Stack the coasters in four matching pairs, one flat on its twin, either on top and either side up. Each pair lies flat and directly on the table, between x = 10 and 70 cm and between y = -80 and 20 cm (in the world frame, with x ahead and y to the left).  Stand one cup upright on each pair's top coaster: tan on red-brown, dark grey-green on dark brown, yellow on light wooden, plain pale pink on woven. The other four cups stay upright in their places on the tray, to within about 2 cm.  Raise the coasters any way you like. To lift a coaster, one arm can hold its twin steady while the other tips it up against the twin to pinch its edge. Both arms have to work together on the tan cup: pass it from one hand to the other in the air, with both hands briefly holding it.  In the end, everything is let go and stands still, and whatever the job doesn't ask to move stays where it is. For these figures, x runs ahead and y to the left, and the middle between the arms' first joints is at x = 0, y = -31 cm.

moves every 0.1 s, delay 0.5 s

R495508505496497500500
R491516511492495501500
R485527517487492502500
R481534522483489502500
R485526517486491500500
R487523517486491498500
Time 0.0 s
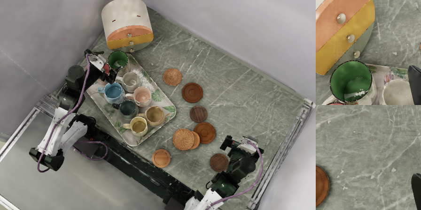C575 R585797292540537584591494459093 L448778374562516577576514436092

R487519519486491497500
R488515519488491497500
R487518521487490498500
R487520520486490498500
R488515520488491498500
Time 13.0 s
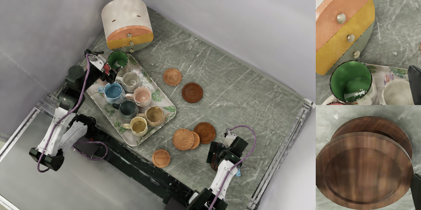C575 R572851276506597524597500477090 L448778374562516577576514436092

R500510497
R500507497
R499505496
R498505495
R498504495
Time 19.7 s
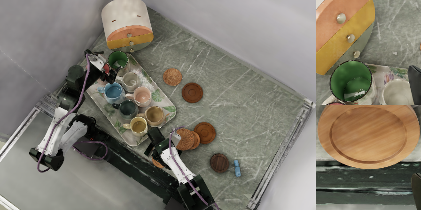C575 R498852275499600501584501446092 L448778374562516577576514436092

R503501497
R504501498
R504501498
R504501498
R504501498
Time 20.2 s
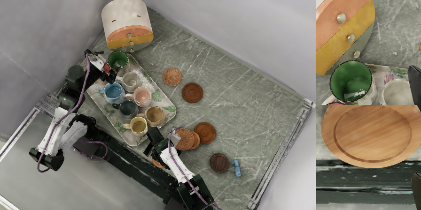C575 R497852275499600501583501445092 L448778374562516577576514436092

R503501498
R502501498
hold
hold
hold
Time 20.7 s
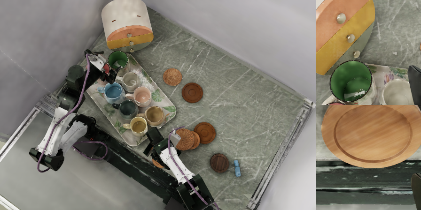C575 R498852275500600501583501444092 L448778374562516577576514436092

hold
hold
hold
hold
R500506498
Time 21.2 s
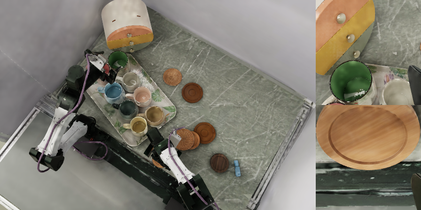C575 R498852275501600501583500444092 L448778374562516577576514436092

R501512496
R501517495
R499518497
R497516501
R497515503
R498512506
R500511508
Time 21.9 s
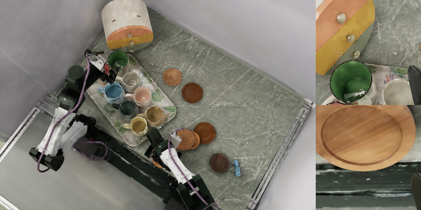C575 R499855272502600499583498444092 L448778374562516577576514436092

R503509510
R505508511
R507506512
R508504514
R507503515
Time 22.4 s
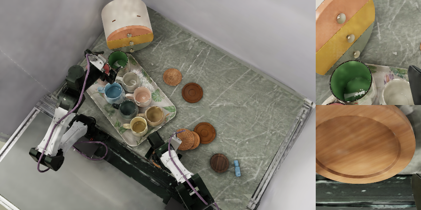C575 R499858272500600501583500444092 L448778374562516577576514436092

R506502517
R504502515
R502502513
R500502510
R500502510
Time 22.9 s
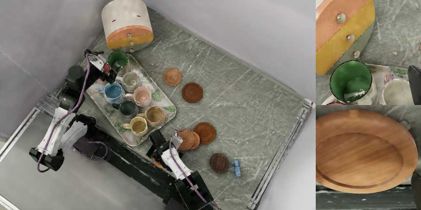C575 R501860274501600500582500443092 L448778374562516577576514436092

R500502510
R500502509
R500502506500500499482
R500502504501500499482
R500502502501500499485
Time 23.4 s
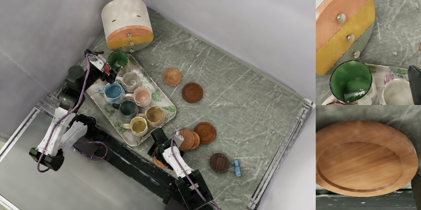C575 R502860276501600500583499444092 L448778374562516577576514436092

R501502501501500499485
R501502501501500499485
R501502501
R501502500
hold
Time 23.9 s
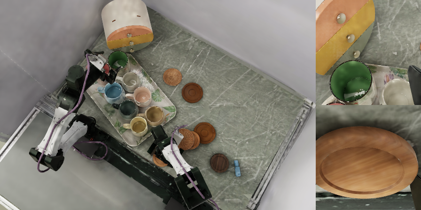C575 R502860278500600500583499445090 L448778374562516577576514436092

R501502500
R501498501
R502493501
R504482504
R505470506
R506461507
R505455504
R504463496497500502490
R503473491496499502490
R502482487495499502490
R501485488496499502490
R500485490497499503490
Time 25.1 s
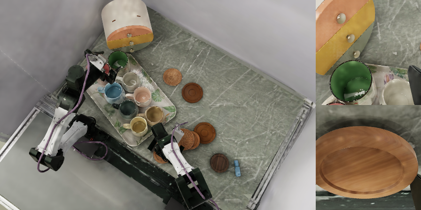C575 R503854283503600504583500444090 L448778374562516577576514436092

R499485492497499503490
R498486493498499503490
R497490494498500503490
R497495494498500503490
R498499495497500502490
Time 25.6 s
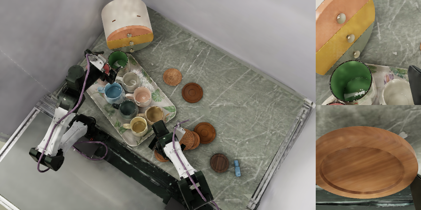C575 R504851282504600503583498444090 L448778374562516577576514436092

R498501498
hold
R499502501
R500502502
R500502502
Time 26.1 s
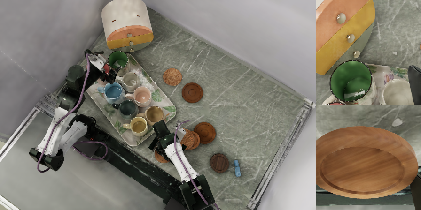C575 R504847281501600501583500445090 L448778374562516577576514436092

R500502502
R500502502
R500502502
R500502501
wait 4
R510497505501496500490
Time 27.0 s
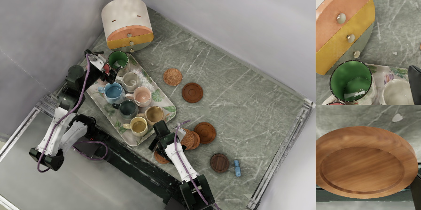C575 R503847280501600500583499444090 L448778374562516577576514436092

R519494509501493500490
R531491515501488499490
R537490517500484499490
R537491514500482499490
R539494512498480498490
R541496510498478498490
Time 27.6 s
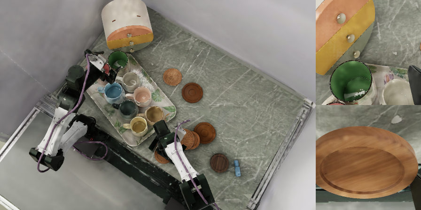C575 R505847282501600500584500446090 L448778374562516577576514436092

R542496513498477499490
R531497508498481499490
R530497509499481499490
R531497509498480499490
R538497513498479499490
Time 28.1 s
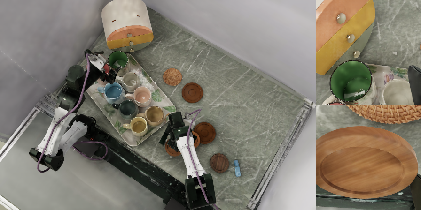C575 R520844290500600502591501459090 L448778374562516577576514436092

R530498510499484500490
R530499510499482500490
R530499510499480500490
R537499516499479500490
R529500512499484500490
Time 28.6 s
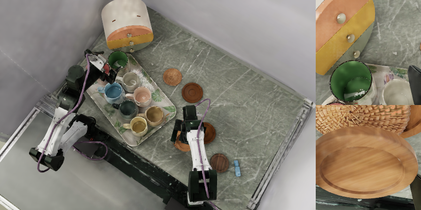C575 R533843296501600502597500477090 L448778374562516577576514436092

R530500510499483500490
R529499511499481500490
R536499516499480500490
R529500512499485500490
R529500510498484500490
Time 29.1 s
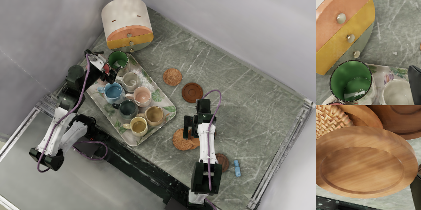C575 R548843303501600502600499495090 L448778374562516577576514436092

R529500510498482501490
R536499515499480500490
R528501510499484501490
R528502509498484501490
R527502510498482501490
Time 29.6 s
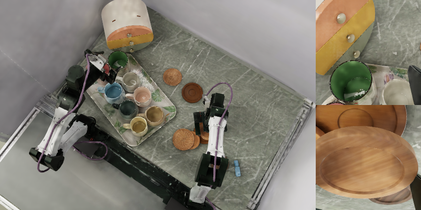C575 R560843308502600502599498512090 L448778374562516577576514436092

R534502516498480501490
R526503510499484501490
R527505509498484501490
R526507508497483502490
R529508514498482502490
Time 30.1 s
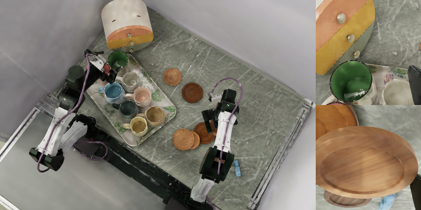C575 R572843315502600502595498530090 L448778374562516577576514436092

R529515513499484502490
R523518507498485502490
R514516505498488502490
R506516504499491502490
R501515503500494502490
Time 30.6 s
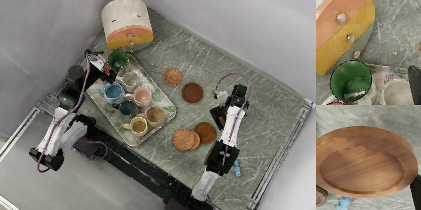C575 R586845322503600503588496547090 L448778374562516577576514436092

R499515501500496502490
R498513500
R497516498
R496517497
R495518496
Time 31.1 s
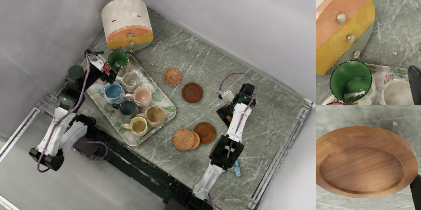C575 R593851324502600501582498558090 L448778374562516577576514436092

R495518496
R495518496
R495517497
R495514497
R495511497
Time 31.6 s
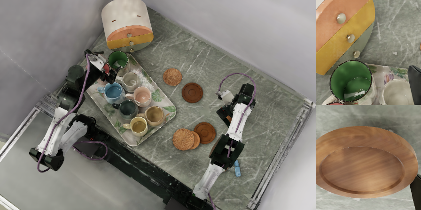C575 R594854325502600502581497559090 L448778374562516577576514436092

R495509497
R495508496
R495508496
R495508496
R495507497
